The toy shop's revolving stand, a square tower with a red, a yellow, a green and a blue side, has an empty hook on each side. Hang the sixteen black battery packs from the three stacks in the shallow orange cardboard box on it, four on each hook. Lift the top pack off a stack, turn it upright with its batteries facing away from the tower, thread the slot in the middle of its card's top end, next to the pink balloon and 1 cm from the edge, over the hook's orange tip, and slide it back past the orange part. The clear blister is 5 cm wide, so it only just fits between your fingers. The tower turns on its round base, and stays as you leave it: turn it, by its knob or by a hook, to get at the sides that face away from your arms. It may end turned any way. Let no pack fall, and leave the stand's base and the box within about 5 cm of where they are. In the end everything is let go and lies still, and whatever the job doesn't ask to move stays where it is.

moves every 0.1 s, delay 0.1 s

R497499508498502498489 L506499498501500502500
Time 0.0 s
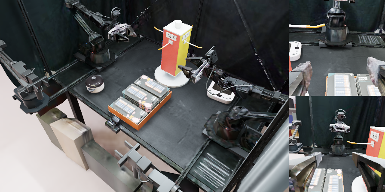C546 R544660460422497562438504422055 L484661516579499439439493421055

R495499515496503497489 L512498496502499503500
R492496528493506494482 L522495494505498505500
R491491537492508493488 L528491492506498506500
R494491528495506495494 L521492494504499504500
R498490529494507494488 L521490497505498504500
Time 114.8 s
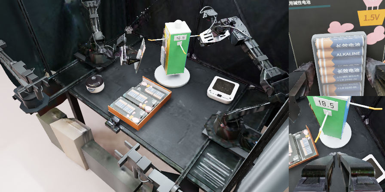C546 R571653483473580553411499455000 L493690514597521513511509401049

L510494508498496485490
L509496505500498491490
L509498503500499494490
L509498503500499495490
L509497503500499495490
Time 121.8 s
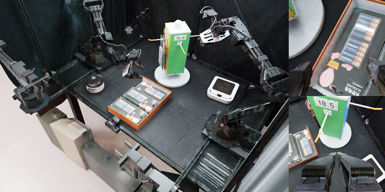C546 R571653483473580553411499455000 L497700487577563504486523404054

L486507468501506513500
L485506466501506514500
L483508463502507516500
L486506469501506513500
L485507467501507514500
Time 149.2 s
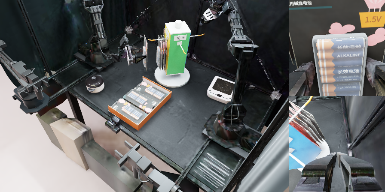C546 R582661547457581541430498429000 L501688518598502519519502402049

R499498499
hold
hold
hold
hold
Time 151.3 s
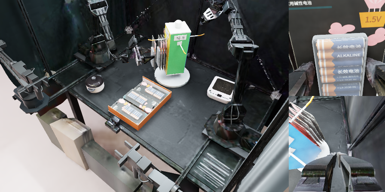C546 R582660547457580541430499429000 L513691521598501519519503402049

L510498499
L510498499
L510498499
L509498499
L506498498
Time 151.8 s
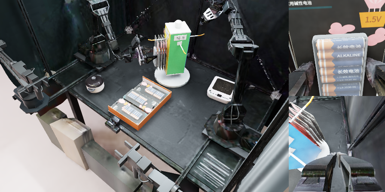C546 R582660547457580541430499429000 L517691522598501519519503402049

L503498498
L501498497
L501498497
L501498498
L501499499
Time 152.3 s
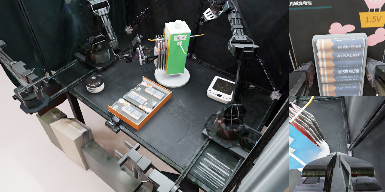C546 R582660547457580541430499429000 L518691522598501519519503402049

hold
hold
hold
L500499500500500500514
L500499500500500500507
L500499500500500500505
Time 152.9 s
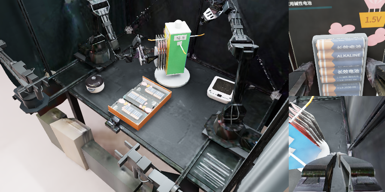C546 R582660547457580541430499429000 L518691521598501519519502402052

hold
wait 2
R498505497 L491500499
R496512495 L482500497
R494517491 L474501492502503504500
R490520489 L471503489505505507500
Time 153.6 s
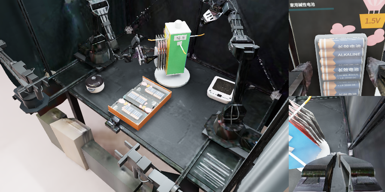C546 R582663546458581541429499430000 L515690521598502520520502402054

R489520487 L475506486508507512500
R489519486 L479508484511509516500
R496511481501502499500 L482510480511511518500
R503505476501506499500 L482511478510511518500
R505500470501508500500 L483510474510511517500
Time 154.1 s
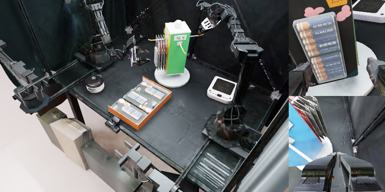C546 R580671540459581543427499431000 L506692514598519510506518402054

R504500467500508500500 L484509471510512517500
R502503466499508500500 L485509469509512517500
R500504465499507500500 L485510468508512517500
R497505465499507499500 L484510466508512517500
R495505466499506499500 L484509465508512517500
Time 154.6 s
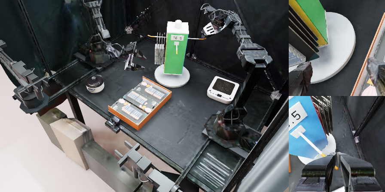C546 R583669527464580548420500440000 L501696504591541500485532407054

R491506467498505499500 L484510465508512518500
R490507468498505500500 L484512464508512518500
R486507469498505500500 L485513463508512517500
R483508469498504499500 L484514462508512517500
R480508471498503499500 L484514462508512517500
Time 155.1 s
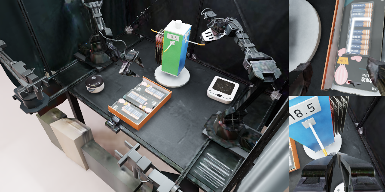C546 R579669510469579552413499450000 L495700489575566492457539418054

R479508473 L484513461508513517500
R477509475498501498500 L484513461507513518500
R475508477498502498500 L485513462507513517500
R473509480 L485513463507512517500
R474509483 L486513463507512517500
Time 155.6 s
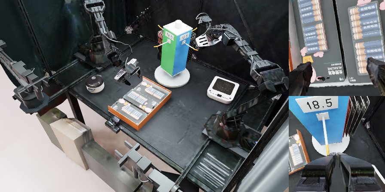C546 R570668498471579554411499454000 L489706473553584490432535435054

R476509488 L486513464507512517500
R477508490499500498500 L487512464507512517500
R479508493 L488511465506512517500
R480508495 L488512465506512517500
R482508496 L488511466506512517500
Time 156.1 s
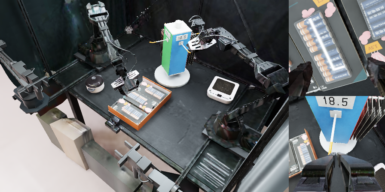C546 R561669492471579554411498455000 L483713459528596494413523455054

R484509497498500498500 L488510466506512517500
R485509499498500498500 L488510466505512517500
R485509500498500498500 L488510467505512517500
R486509501498500497500 L493504478504532511500
R486508502498500497500 L497499489501551505500
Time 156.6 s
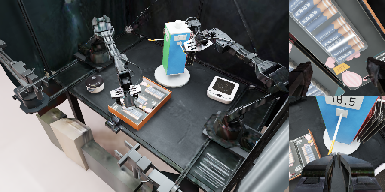C546 R556669489472579554410498456000 L478719445502600503402503479054

R488507503498500498500 L499495494499561502500
R488506504 L500494496498562501500
R496501501 L500495496498563501500
R502495499499498498500 L500495496498563501500
R509490497499498498500 L500495496498563501500
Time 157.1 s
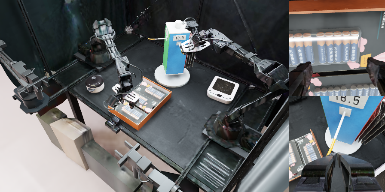C546 R553669489472580553410498457000 L477720443500600504421497561054

R515485497 L499495497498562501500
R522481498 L499496497498562501500
R527479498 L499495497498562501500
R519485501 L499495498498539500500
R517487502 L499495498498535500500
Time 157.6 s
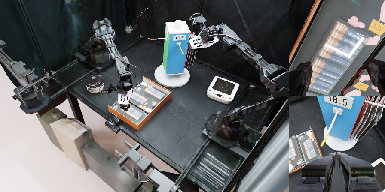C546 R562661484471580553411498455000 L477720443500600503517497598054

R515489501 L499495499498538501500
R517487501 L498495500499539501500
R510493503 L499495500499523501500
R506497505 L500500501499509500500
R504499506 L500505501
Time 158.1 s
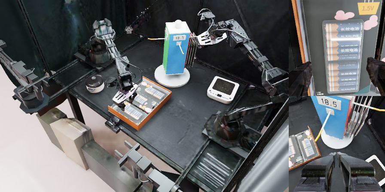C546 R568656482472580553411498455000 L477720443500600503561498579054

R504499506 L501508502
R504499506 L501508502
R503500506 L500508501
R503500506 L501509502
R502500506 L500509502
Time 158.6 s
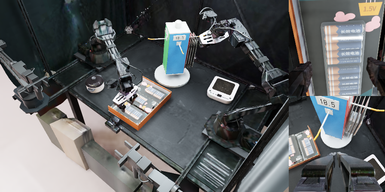C546 R570654482471580553411498455000 L477723443500600502562499578054

R502500506 L501509502
R502501506 L500506502
R501502507 L500504502
R500502507 L499501502
R499503507 L499501502
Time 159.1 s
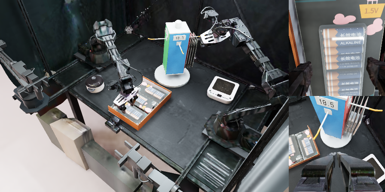C546 R571653481471580553411498455000 L478725443500600502562499578054

R499503507 L499501502
R499503507 L499500502
R500504506
R500503505
R500501503 L500498499
L500498499
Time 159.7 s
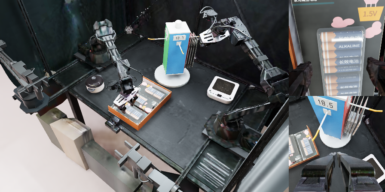C546 R571654483472580553411499455000 L477726444500600502562498578054

L499497499
hold
hold
hold
hold
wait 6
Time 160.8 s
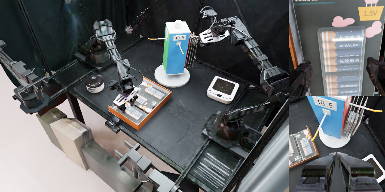C546 R571654483473581552411499455000 L478726444500600502562499578054

hold
L502501501
L503501502
L503503502
L503504502
L501506501
L501507500
L500509500
L499511501
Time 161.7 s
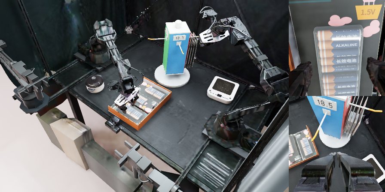C546 R571654483473581552411499455000 L478727444500600501562499578054

L499512501
L499513502
L499513501
L499512502
L499511501
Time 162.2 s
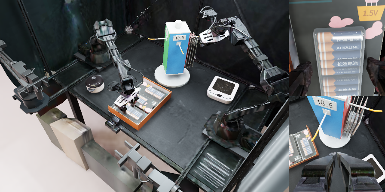C546 R571654483473581552411499455000 L479728444500600500562500578054

L499510502
L499510502
L499510502
L499510502
L499508501
L499506501
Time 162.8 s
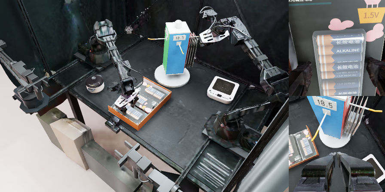C546 R571654483473581552411499455000 L478730444500600501562499578054

L500504501
hold
hold
hold
L500500500500500500482
L500500500500500500482
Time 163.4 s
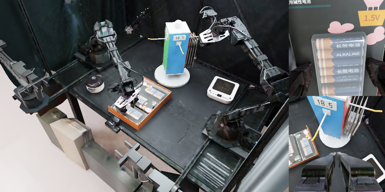C546 R571654483473581552411499455000 L478731444500600501562499578052

L500500500500501500488
L500500500500501500488
L500500500500500500488
L500495500
L500490500
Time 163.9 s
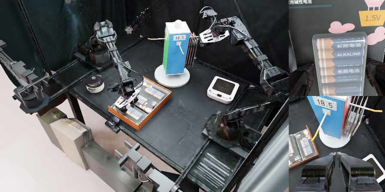C546 R571654483473581552411499455000 L478731444500600501563499578049

L500481500
L501471499
L502460497
L502452495497500499490
L503451495496500498490
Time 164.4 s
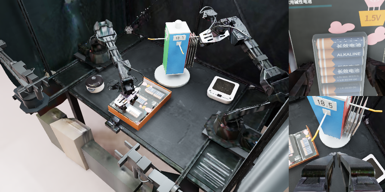C546 R571654483473581552411499455000 L478726446498600506563497578049

L503454495496500498490
L503466495496479498490
L502475495496458498490
L502480495496446497490
L502481495496444497490
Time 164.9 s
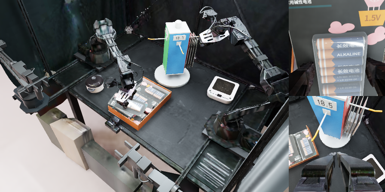C546 R571654483473581552411499455000 L478718445498600506534496594049

L502481495496444497490
L502482495496444497490
L502482495496445497490
L502482495496445497490
L502482494496444497490
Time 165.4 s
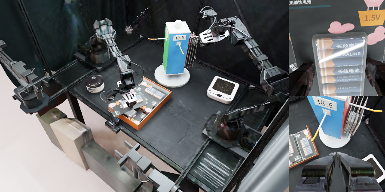C546 R571654483473581552411499455000 L478718445498600506448494585049

L502482494496444497490
L502483494496444497490
L502484495497444497490
L502484495497445497490
L502485495496445498490
